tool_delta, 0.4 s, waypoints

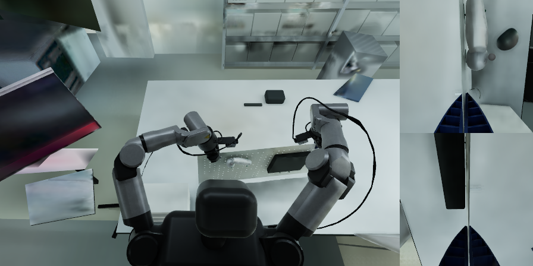R 554 934 551, 24 97 3, -11 0 99, 1. L 72 936 500, 35 94 4, 10 0 -99, 1. Camera 1306, -2 83 56, 100 2 0

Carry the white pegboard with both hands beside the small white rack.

R581495479504500513499 L425448474494499512499
